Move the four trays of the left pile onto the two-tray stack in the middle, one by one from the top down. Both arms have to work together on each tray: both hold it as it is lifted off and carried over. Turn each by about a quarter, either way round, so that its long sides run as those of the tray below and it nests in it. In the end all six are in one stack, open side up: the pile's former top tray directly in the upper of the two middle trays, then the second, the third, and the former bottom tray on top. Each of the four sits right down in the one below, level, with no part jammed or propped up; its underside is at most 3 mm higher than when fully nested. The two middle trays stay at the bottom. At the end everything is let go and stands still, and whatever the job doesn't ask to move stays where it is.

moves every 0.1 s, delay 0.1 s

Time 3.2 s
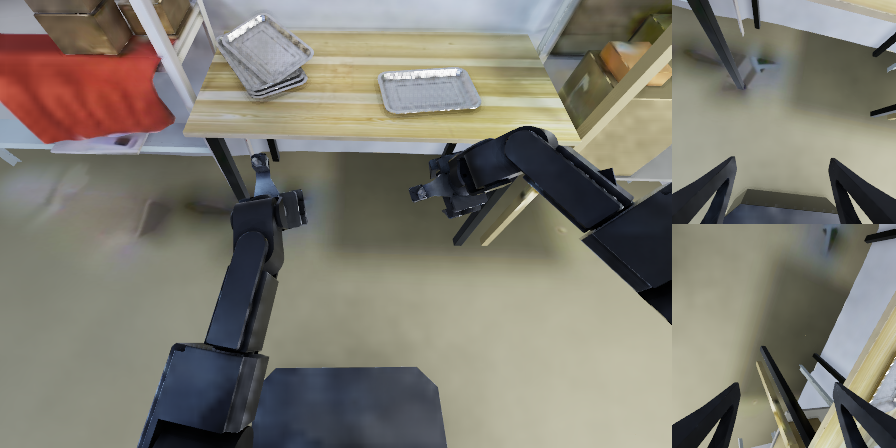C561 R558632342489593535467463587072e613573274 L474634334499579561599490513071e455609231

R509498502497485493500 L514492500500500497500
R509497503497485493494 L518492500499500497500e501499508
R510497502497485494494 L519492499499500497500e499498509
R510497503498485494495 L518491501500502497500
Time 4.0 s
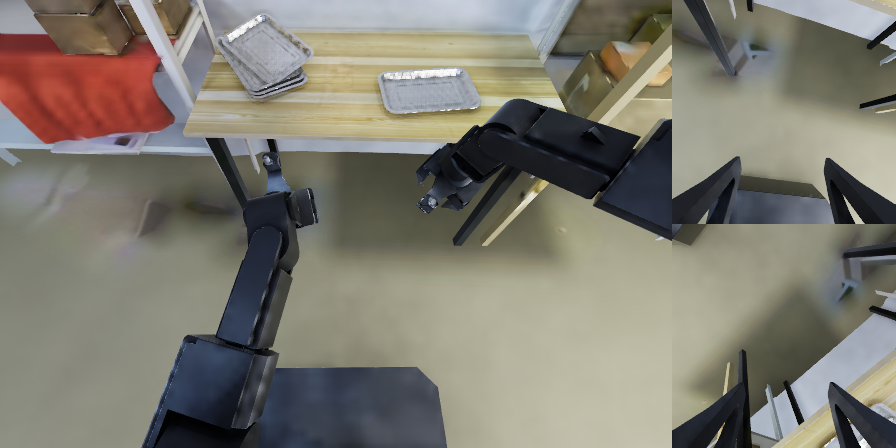C561 R554631341483596520427474563064e612554289 L482633332503583556597484517064e456609234

R510497503499485495500 L518492501500502498500
R510497502498485496494 L512494499499500498500
R509497503499485497494 L514495498498500497500
R508497504499486497495 L518494499499500497500e500498509
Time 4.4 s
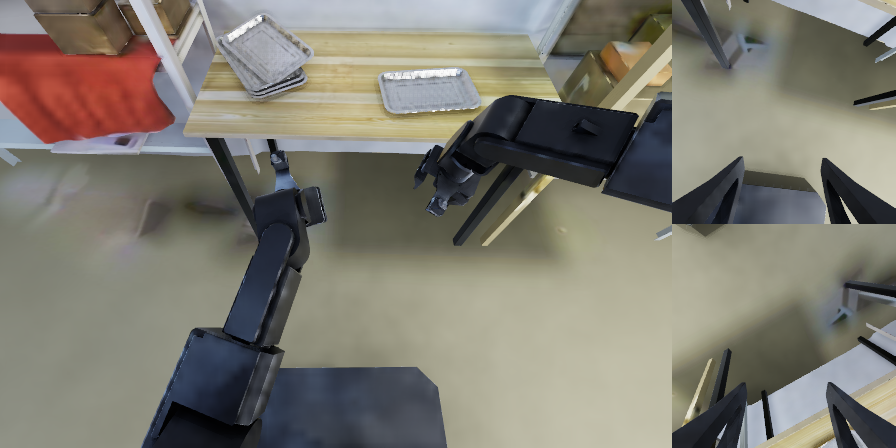C561 R552631341480597513413476543060e610546294 L486632331506585553597482518060e457609236

R508498503499485497500 L519494499499500497500e498497511
R506497504500484498500 L517494499499502498494
R505497504499485498500 L511497498498501498494
R504497504499485499500 L513497498498500498500
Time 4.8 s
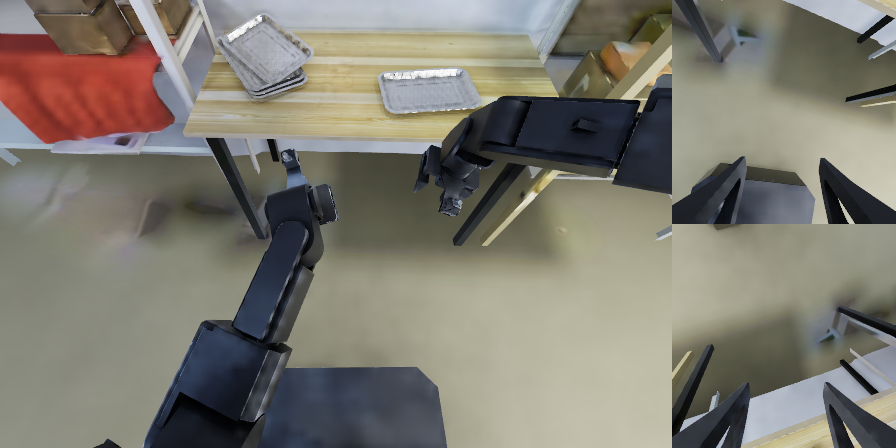C561 R552631340478597506405477521057e608540297 L492631331508585551596479519056e458608239

R502497505500485499500 L514496499498500497500e499497510
R500497504500485499494 L518495499498501497500e498497512
R498497504500487500494 L514495500
R499497505501491499500 L506499499499500500500
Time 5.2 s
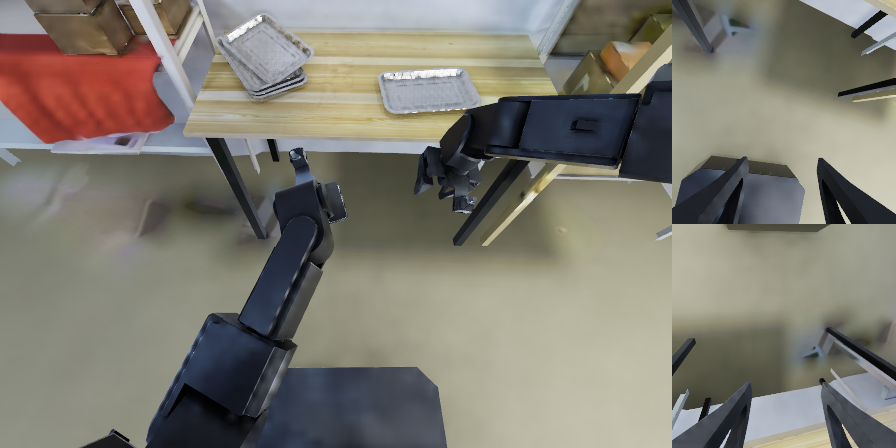C561 R551630340475597499403475499052e607537299 L497629330512586549595475520054e458608241

R501497505501491499500 L507501497498500499495
R499497505501489500500 L509500498498500499495e495497510
R500497506501492500500 L509499499e493496512
R501497505501494499500 L507497501
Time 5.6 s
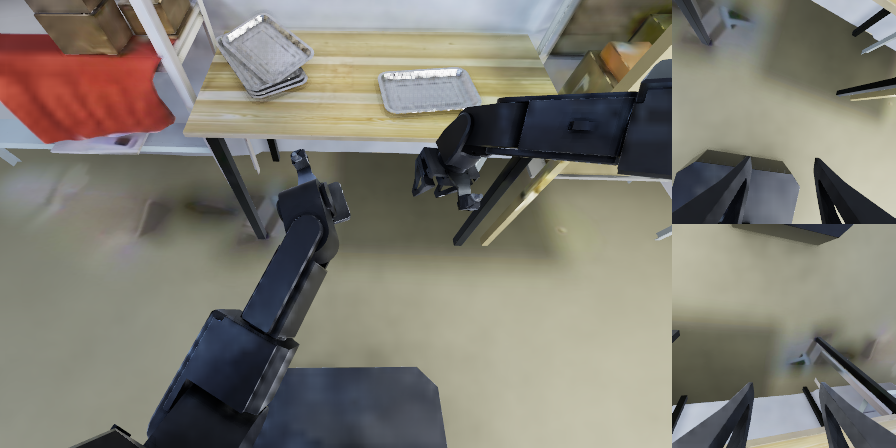C561 R550630340474596495405473486051e606536299 L500629329513587547594474522049e458607243

R501497505501494499500 L502500500
R501497505500496499500 L502501499
R502497506 L502501499e496498504
R502497505 L502501499e496498504
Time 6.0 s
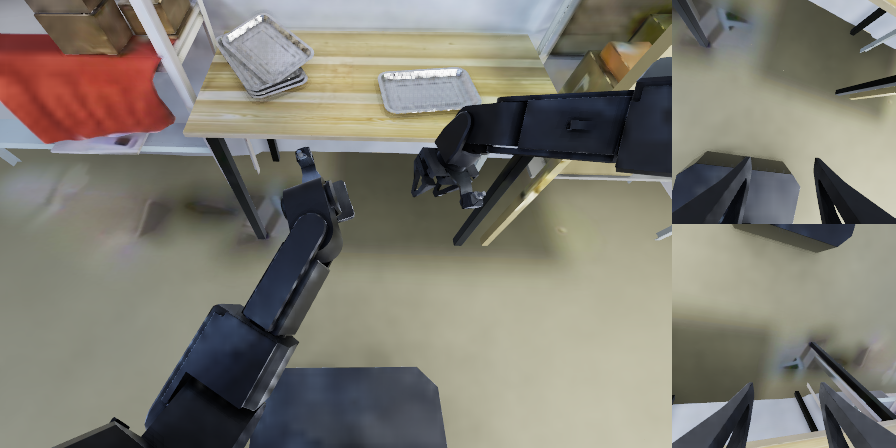C561 R549630340473596493406472480051e605535300 L500629329513587547594474522049e457607245

R502497504
R501497504
R501498503
hold
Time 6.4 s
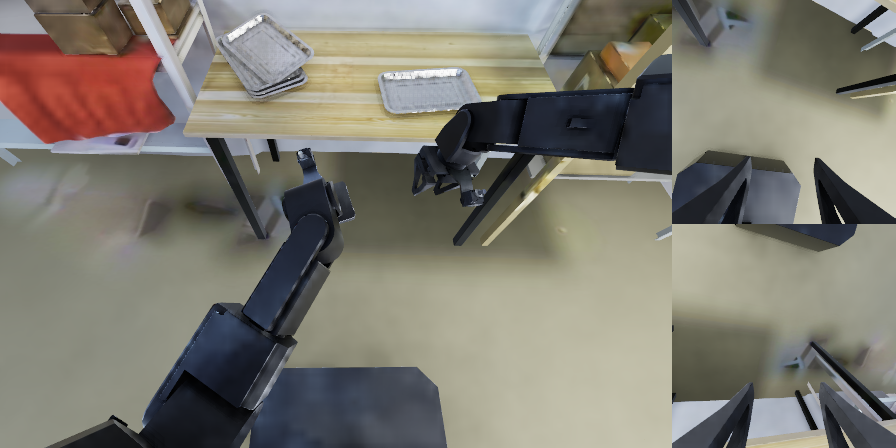C561 R550629341474596494406473479051e605535300 L501629329513588547594475521049e457607245

hold
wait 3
B505498502
B509497504
B514496505
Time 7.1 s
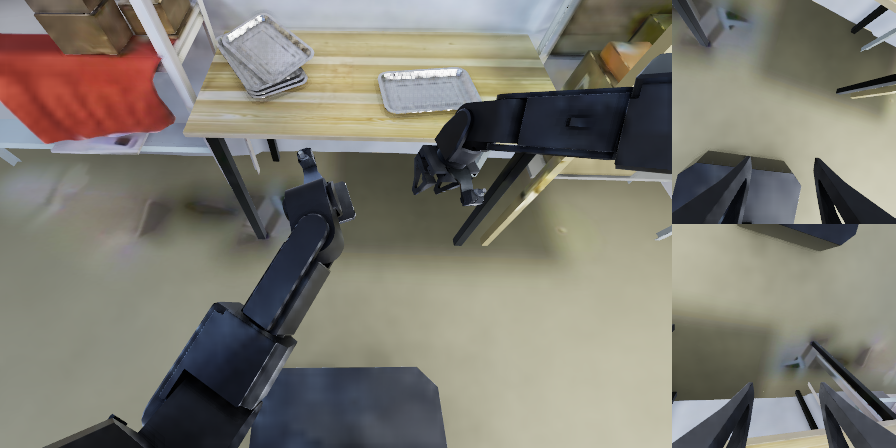C561 R550629341474596494406474479051e605535301 L501629329513588547594475521049e456606246

B518495506
B520494507
B520494507
B520494507
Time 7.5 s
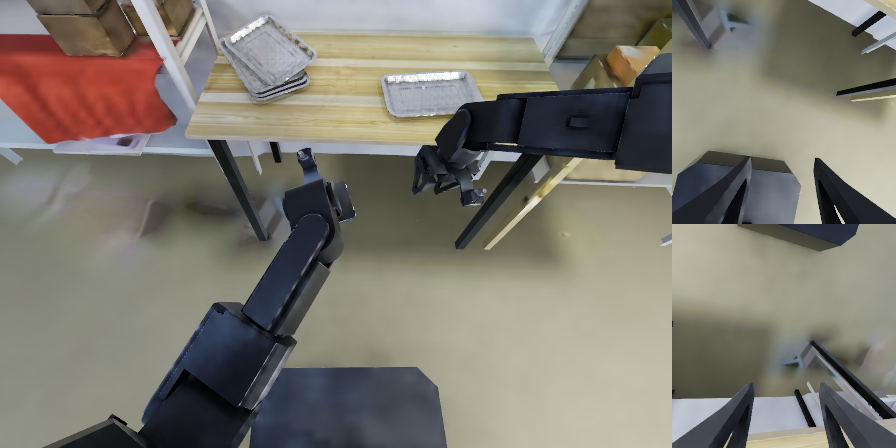C561 R550629341474596494406474479051e605535300 L501629329513588547594475521049e456606246

B520494507
B520493507
B520493507
B521493507
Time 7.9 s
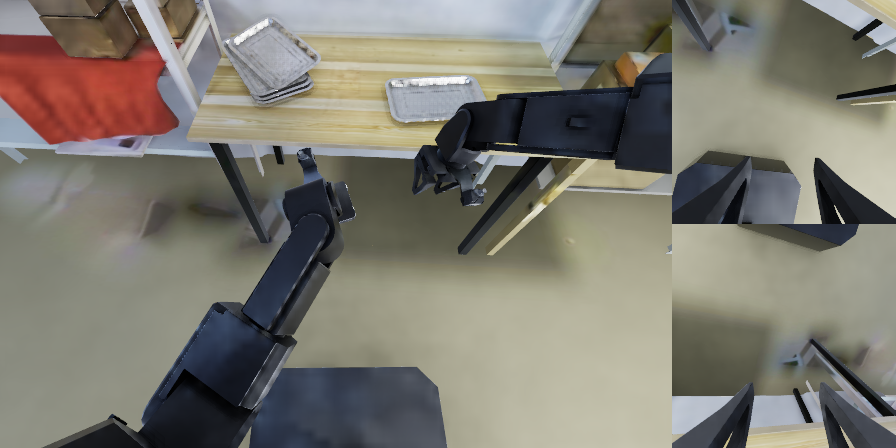C561 R550629341474596494406474479051e605535300 L501629329513587547594475521049e456606246

B521493507
B521494507
B520494507
B520494507
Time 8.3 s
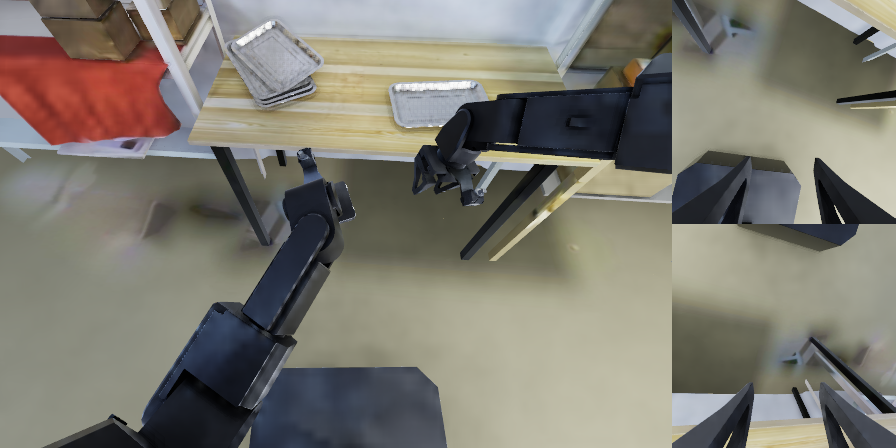C561 R550629341474596494406474479051e605535300 L501629329513587547594475521049e456606246

B520494507
B520494507
B520494507
B520493507
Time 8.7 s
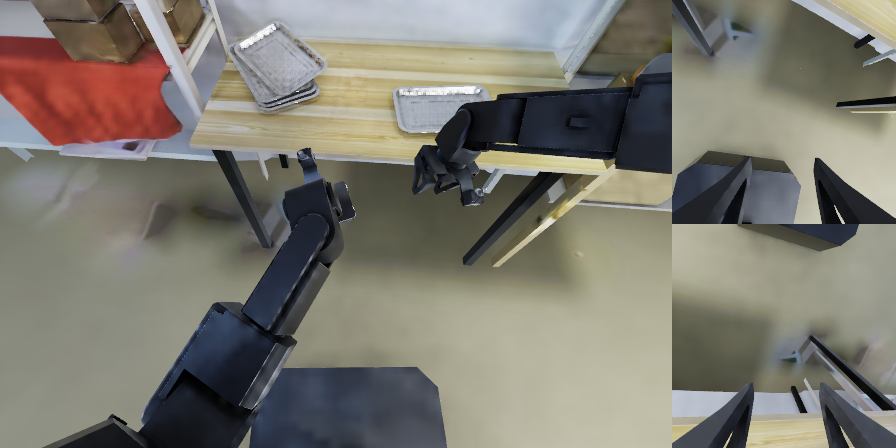C561 R550629341474596494406474479051e605535300 L501629329513587547594475521049e456606246

B520493507
B520493507
B520493507
B520494507
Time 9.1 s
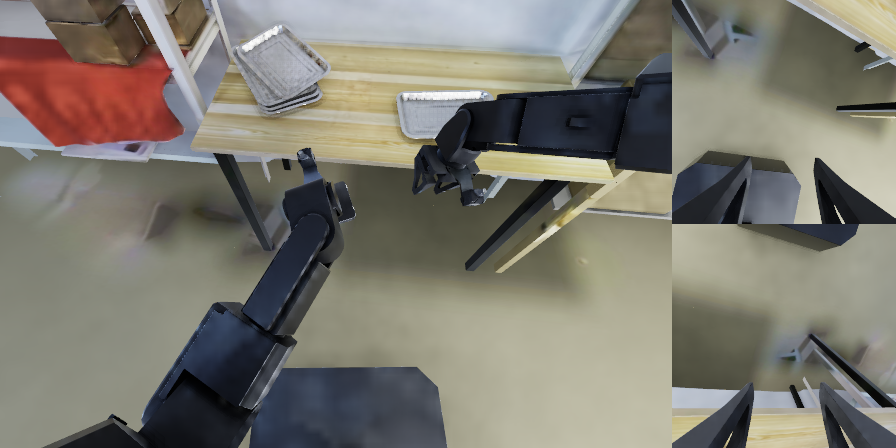C561 R550629341475596494406474479051e605535300 L501629329513587547594475521049e456606246

B520494507
B520494507
B520494507
B520493507
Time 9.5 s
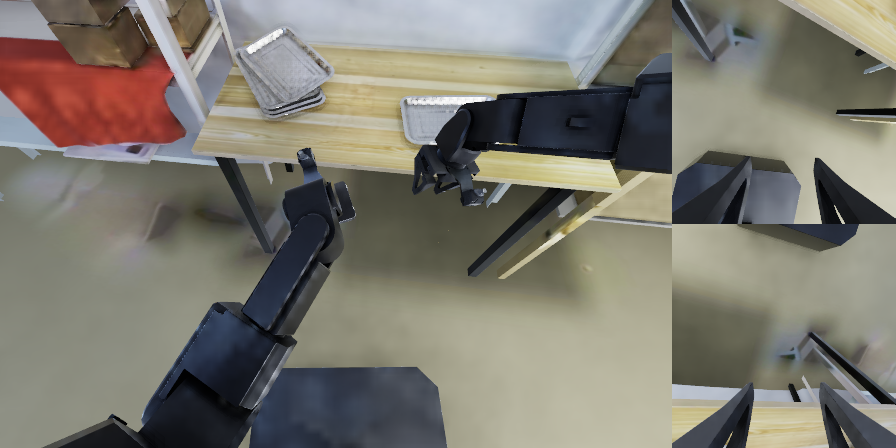C561 R550629341475596494406474479051e605535300 L501629329513587547594475521049e456606246

B520493507
B520493507
B520494507
B520494507
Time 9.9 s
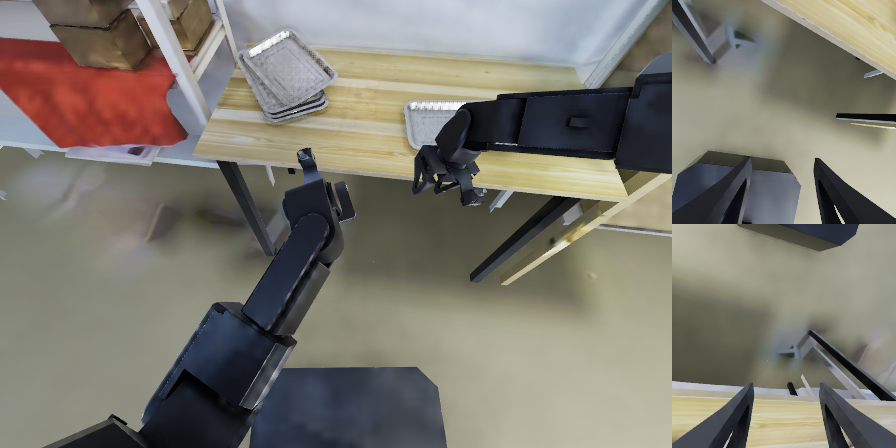C561 R550629341475596494406474479051e605535300 L501629329513587547594475521049e456606246

B520494507
B520494507
B520493507
B520493507
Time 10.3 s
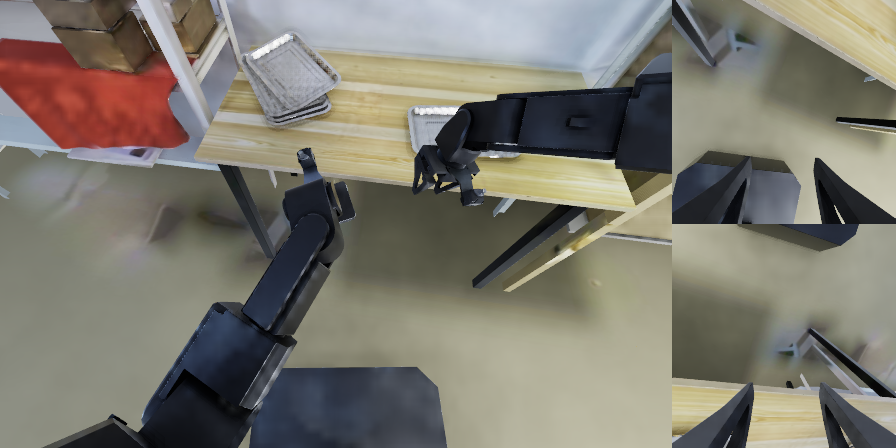C561 R550629341475596494406474479051e605535300 L501629329513587547594475521049e456606246

B520493507
B520493507
B520494507
B520494507
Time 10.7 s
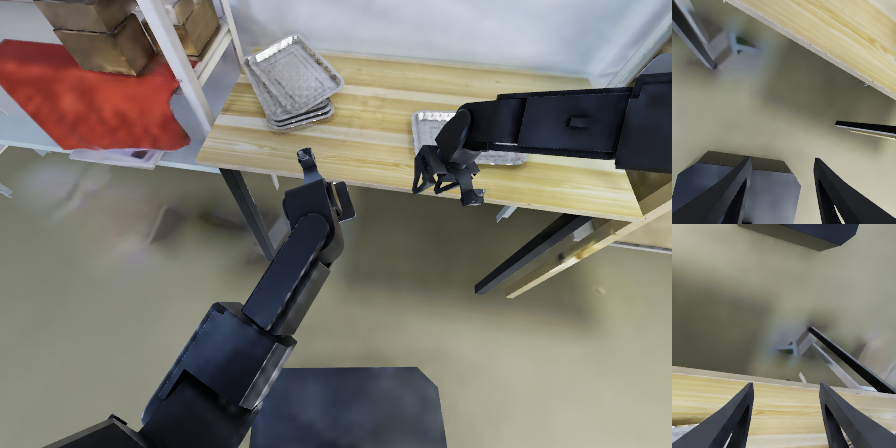C561 R550629341475596494406474479051e605535300 L501629329513587547594475521049e456606246

B520494507
B520494507
B520493507
B520493507
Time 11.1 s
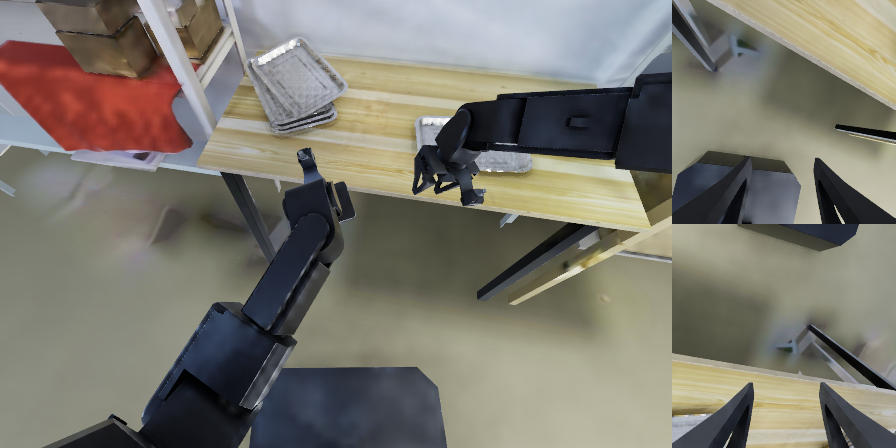C561 R550629341475596494406474479051e605535300 L501629329513587547594475521049e456606246

B520493507
B521493507
B521494507
B520494507
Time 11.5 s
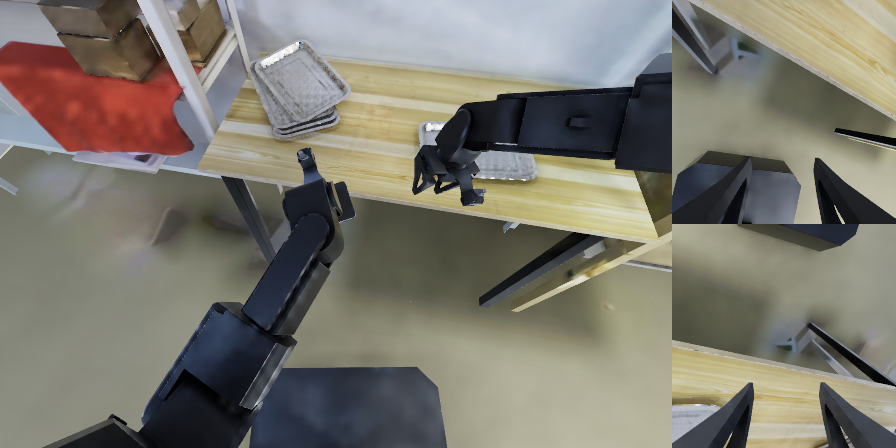C561 R550629341475596494406474479051e605535300 L501629329513587547594475521049e456606246

B520494507
B520493507
B520493507
B520493507
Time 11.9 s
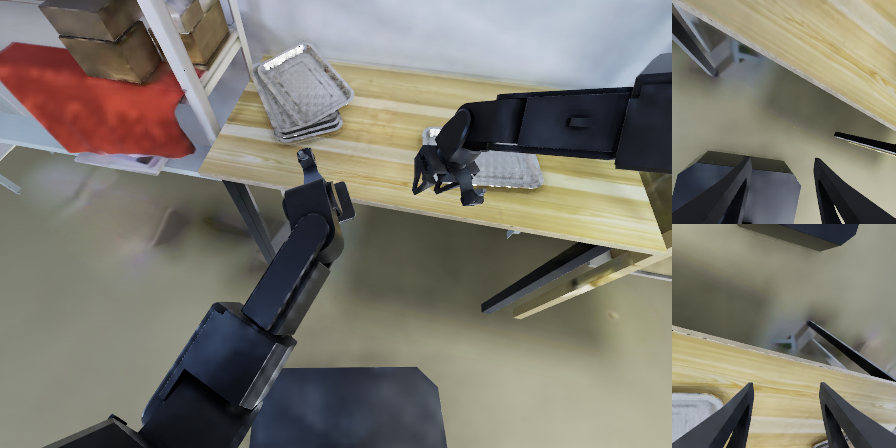C561 R550629341475596494406474479051e605535300 L501629329513587547594475521049e456606246

B520493507
B520494507
B520494507
B520494507
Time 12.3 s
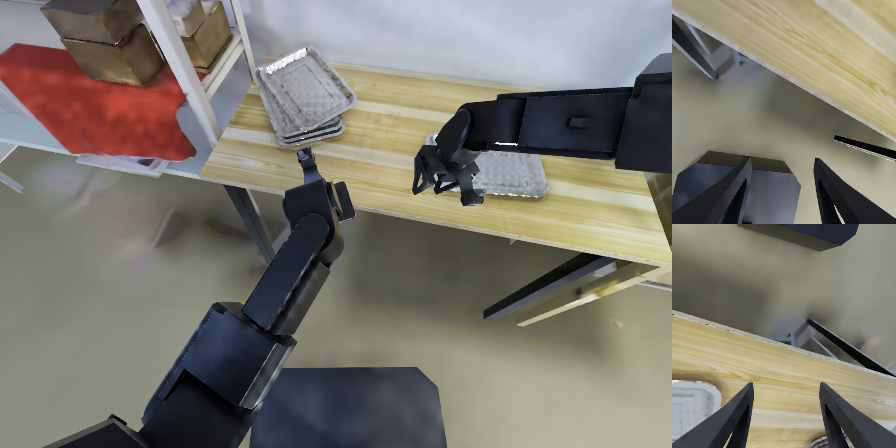C561 R550629341475596494406474479051e605535300 L501629329513587547594475521049e456606246

B520493507
B520493507
B520493507
B520493507
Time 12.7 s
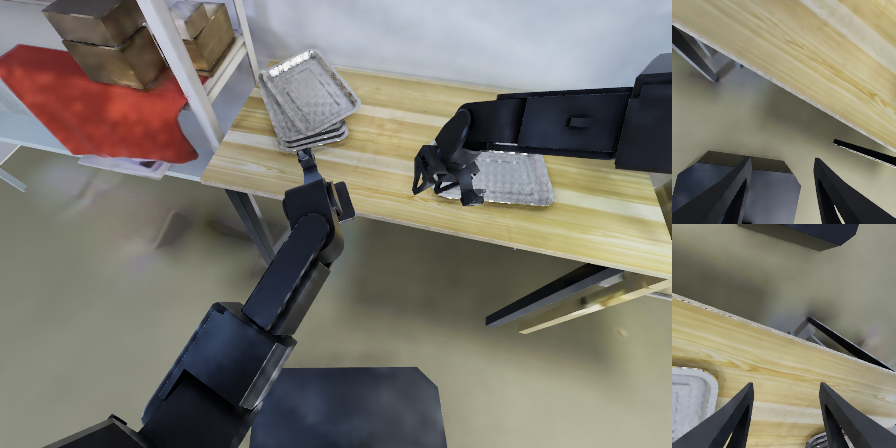C561 R550629341475596494406474479051e605535300 L501629329513587547594475521049e456606246

B520493507
B520493507
B520494507
B520494507
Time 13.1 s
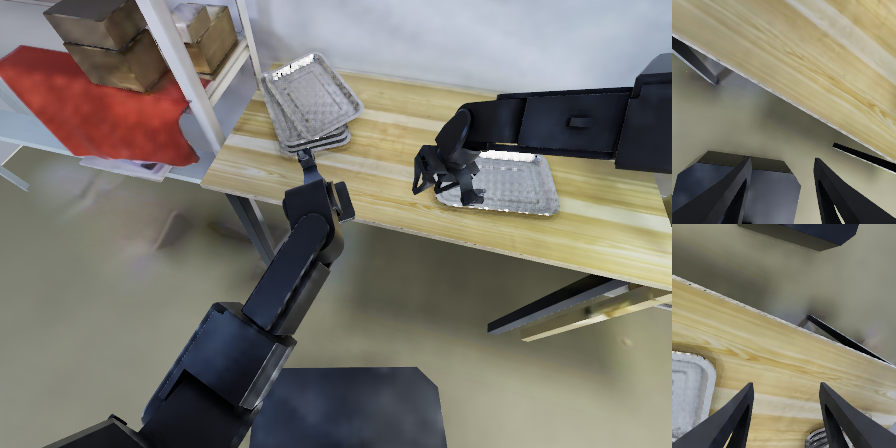C561 R550629341475596494406474479051e605535300 L501629329513587547594475521049e456606246

B520494507
B520493507
B520493507
B520493507
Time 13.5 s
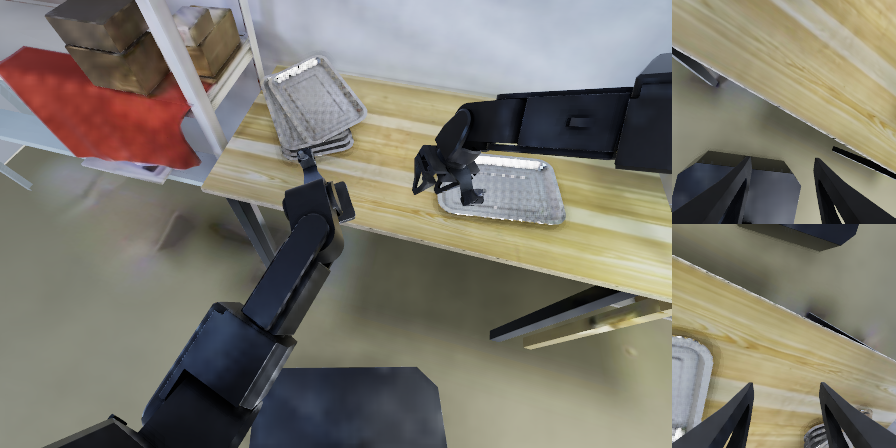C561 R550629341475596494406474479051e605535300 L501629329513587547594475521049e456606246

B520493507
B520494507
B520494507
B520494507
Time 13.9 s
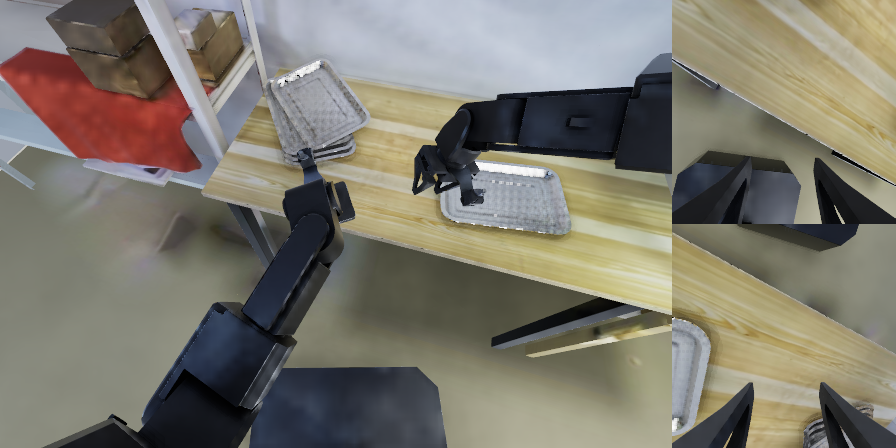C561 R550629341475596494406474479051e605535300 L501629329513587547594475521049e456606246

B520493507
B520493507
B520493507
B520493507
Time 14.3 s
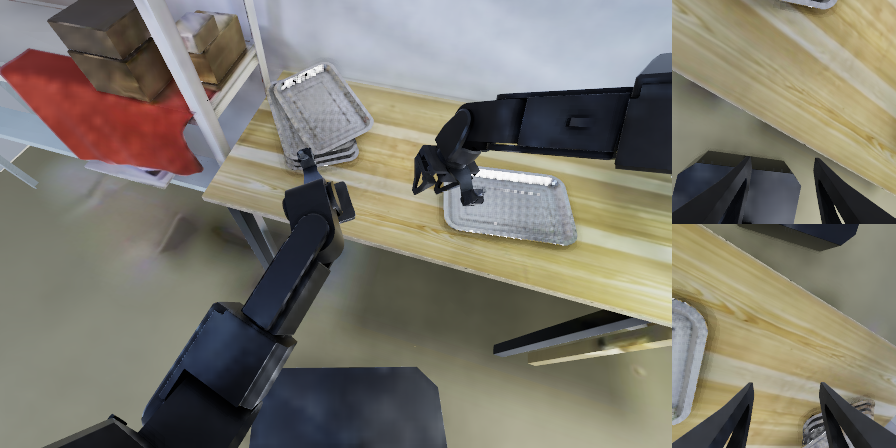C561 R550629341475596494406474479051e605535300 L501629329513587547594475521049e456606246

B520493507
B520494507
B520494507
B519494507
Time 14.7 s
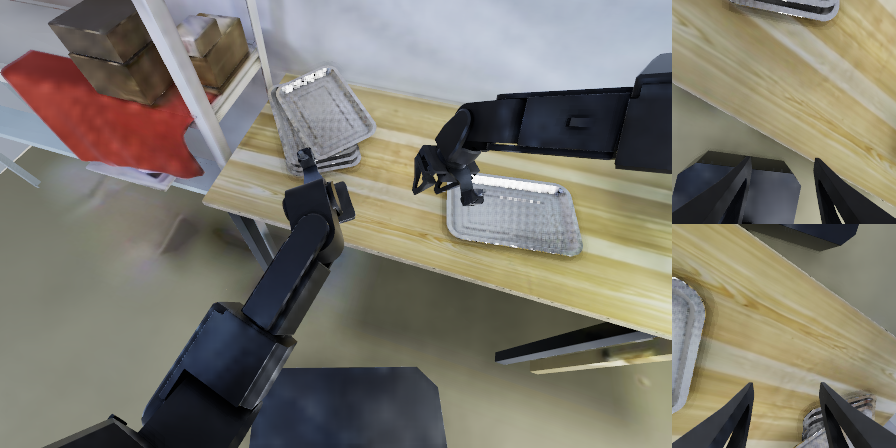C561 R550629341475596494406474479051e605535300 L501629329513587547594475521049e456606246

B519494508
B520494507
B520494507
B520494507
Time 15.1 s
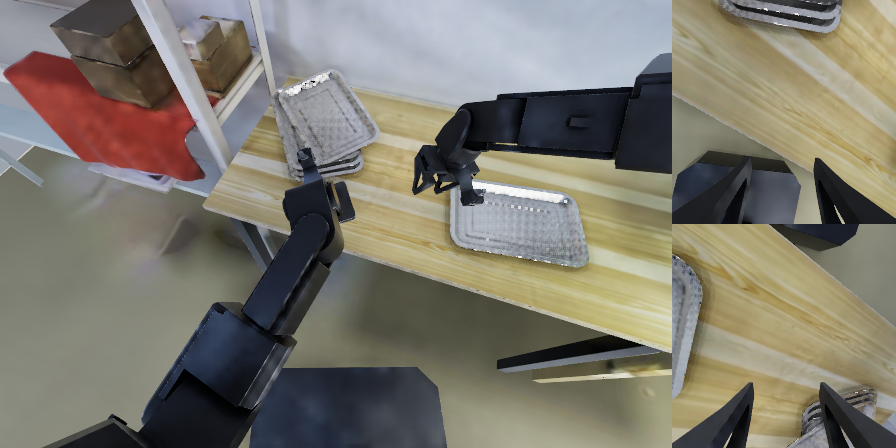C561 R550629341475596494406474479051e605535300 L501629329513587547594475521049e456606246

B520494507
B520494507
B520494507
B520494507
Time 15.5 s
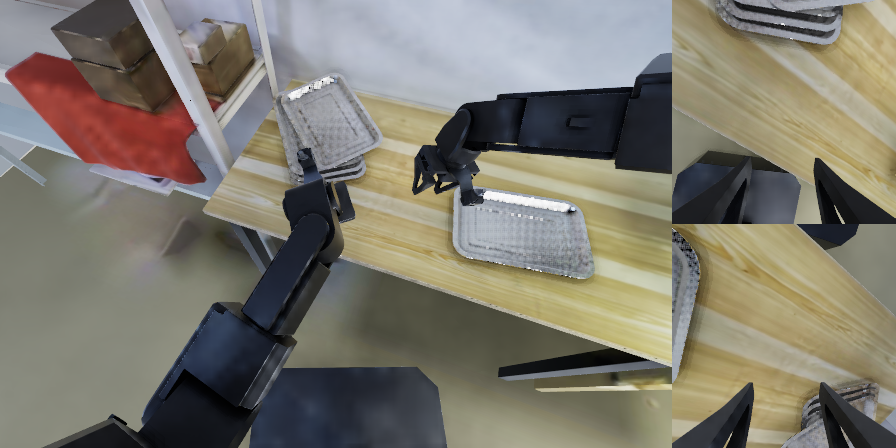C561 R550629341475596494406474479051e605535300 L501629329513587547594475521049e456606246

B520494507
B520494507
B520494507
B520495507
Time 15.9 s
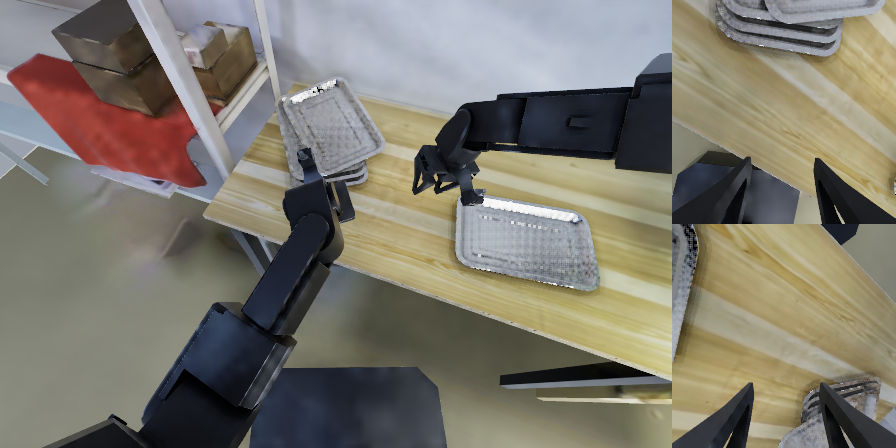C561 R550629341475596494406474479051e605535300 L501629329513587547594475521049e456606246

B520495507
B521495507
B521495507
B521495507
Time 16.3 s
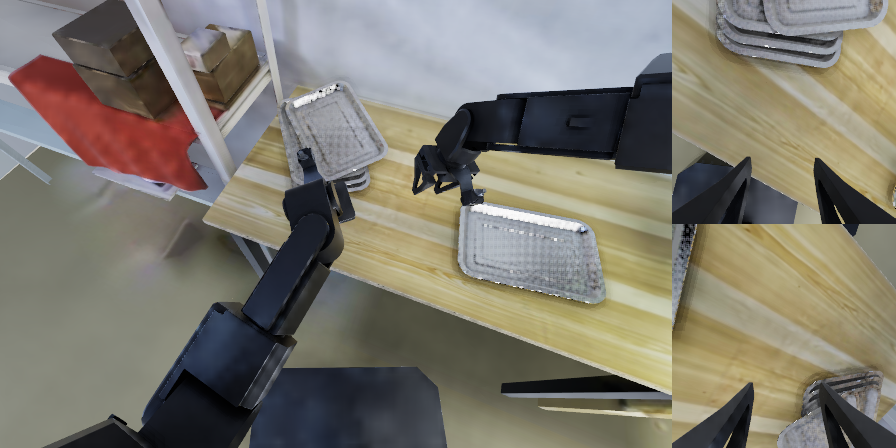C561 R550629341475596494406474479051e605535300 L501629329513587547594475521049e456606246

B521495507
B520495507
B520495507
B520496507
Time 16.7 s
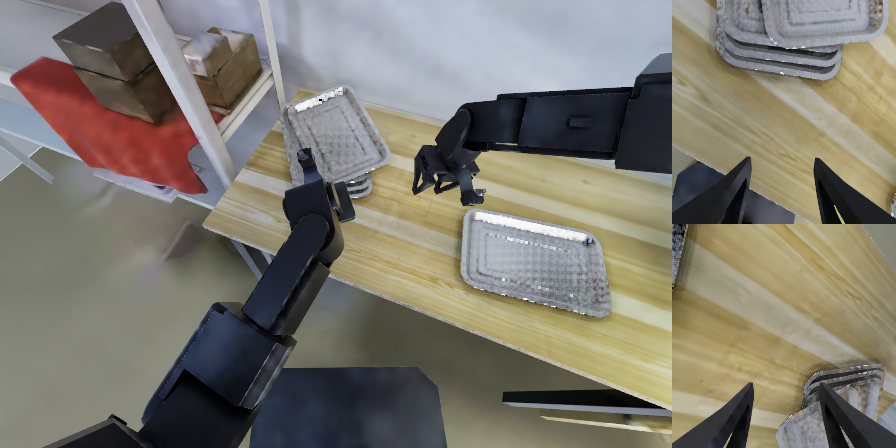C561 R550629341475596494406474479051e605535300 L501629329513587547594475521049e456606246

B520496507
B521496507
B521495507
B521495507
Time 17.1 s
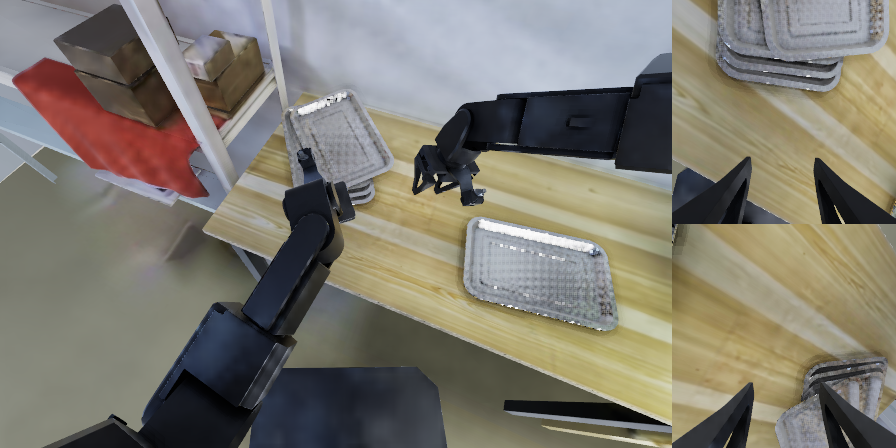C561 R550629341475596494406474479051e605535300 L501629329513587547594475521049e456606246

B521495507
B520495507
B520495507
B520495507
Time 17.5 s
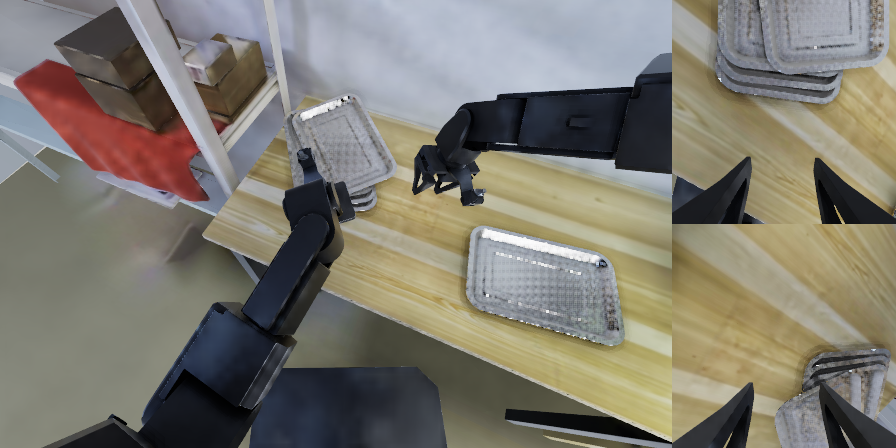C561 R550629341475596494406474479051e605535300 L501629329513587547594475521049e456606246

B520495507
B521496507
B521496507
B521496507
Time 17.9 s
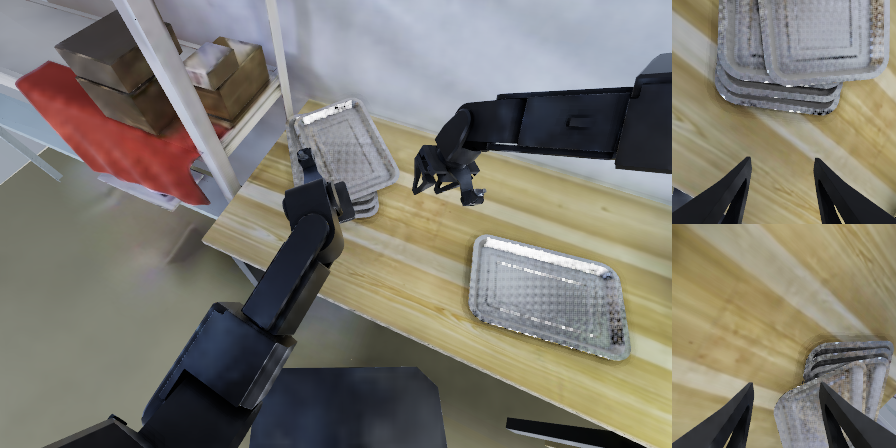C561 R550629341475596494406474479051e605535300 L501629329513587547594475521049e456606246

B521495507
B521495507
B520495507
B520495507
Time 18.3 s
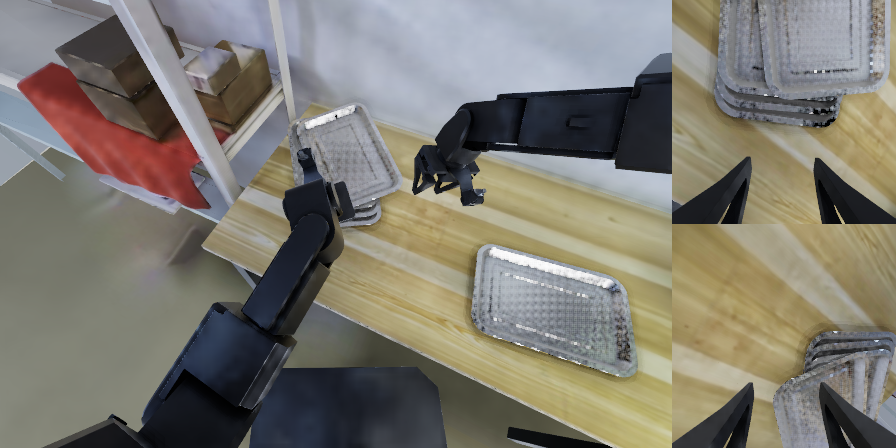C561 R550629341475596494406474479051e605535300 L501629329513587547594475521049e456606246

B520495507
B520495507
B521495507
B521495507
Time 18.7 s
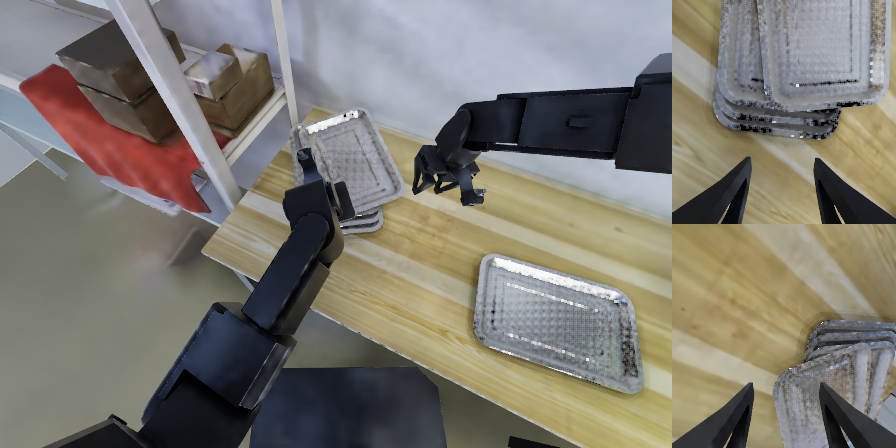C561 R550629341475596494406474479051e605535300 L501629329513587547594475521049e456606246

B521495507
B521495507
B521495507
B520495507
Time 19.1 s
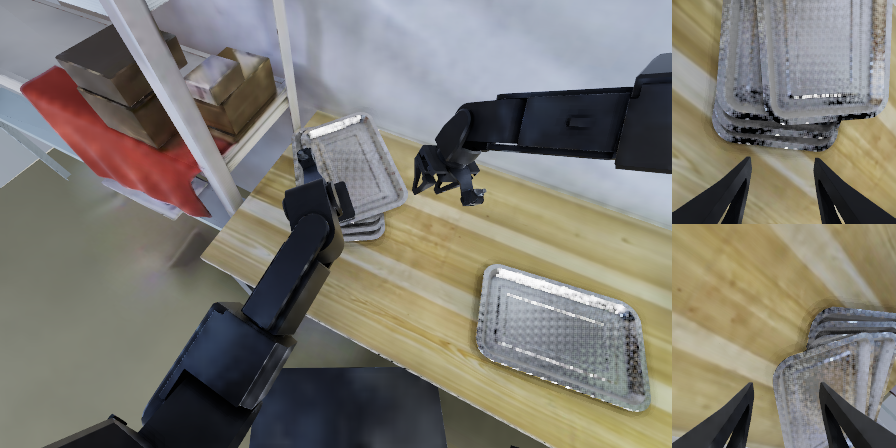C561 R550629341475596494406474479051e605535300 L501629329513587547594475521049e456606246

B520496507
B520496507
B520496507
B521495507
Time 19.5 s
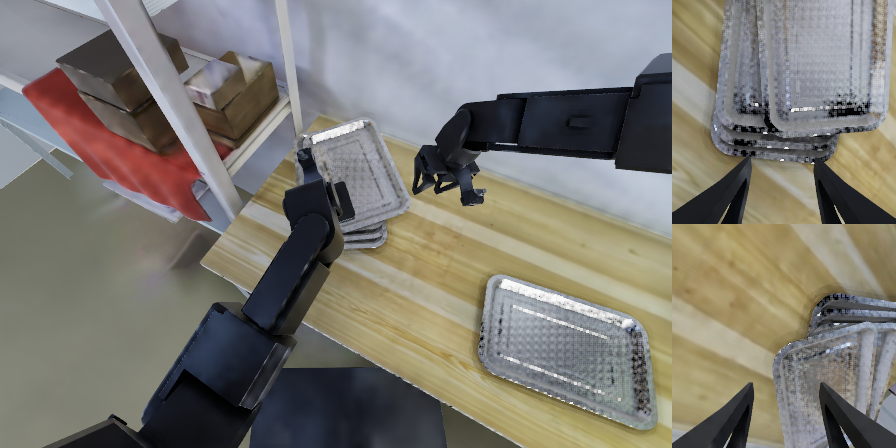C561 R550629341475596494406474479051e605535300 L501629329513587547594475521049e456606246

B521495507
B521495507
B521495507
B521495507
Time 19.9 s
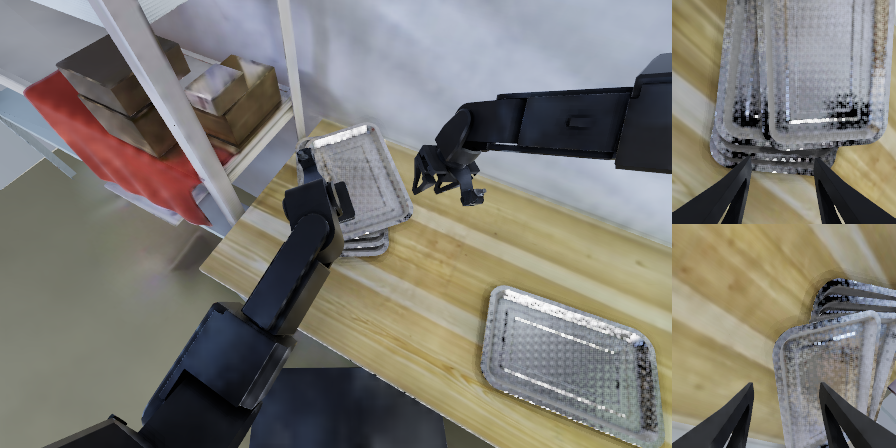C561 R550629341475596494406474479051e605535300 L501629329513587547594475521049e456606246

B520495507
B520495507
B520495507
B520495507
